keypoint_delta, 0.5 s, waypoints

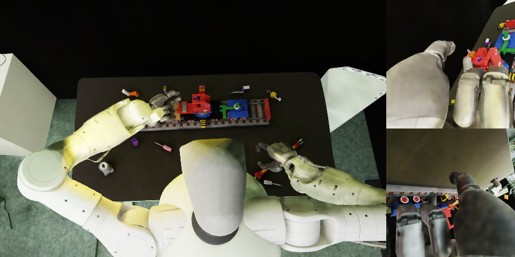R 256 1177 273, -47 88 4, -2 3 -100, 39, tips -34 -73 201, -31 -119 201, -15 -76 99, 4 -80 92, 22 -87 79. L -70 999 465, 83 0 55, 9 99 -12, 26, tips -34 87 194, -32 120 193, -12 79 97, 5 80 91, 24 86 80. Camera 1301, -1 95 32, 100 1 0

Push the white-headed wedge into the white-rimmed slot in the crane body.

R523518467507502497504501506m500500500r500500500 L500500500500505499500496500t500500500i500499500m500500500
